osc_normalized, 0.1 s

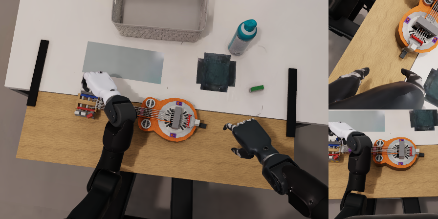R 413 -221 151, -10 34 -93, 86 51 9, 58, tips -17 84 170, -16 161 178, -33 104 137, -39 104 115, -53 104 115. L 531 229 83, -9 24 -97, 95 33 0, 10, tips 42 113 146, 40 155 144, 50 116 106, 63 116 91, 86 113 82. Camera 297 -33 1038, 20 3 -98, 14 -99 0

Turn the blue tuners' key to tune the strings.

[0.000, 0.000, 0.000, 0.000, 0.000, 0.000, -0.83, 0.000, 0.000, 0.000, 0.000, 0.000, 0.000, 0.000, 0.000, 0.000, 0.000, 0.000, 0.000, 0.000, 0.000, 0.000, 0.000, 0.000, 0.000, -0.005, 0.002, -0.004, 1.00, 0.000, 0.000, 0.000, 0.000, 0.000, 0.000, 0.000, 0.000, 0.000, 0.000, 0.000, 0.000, 0.000, 0.000, 0.000]
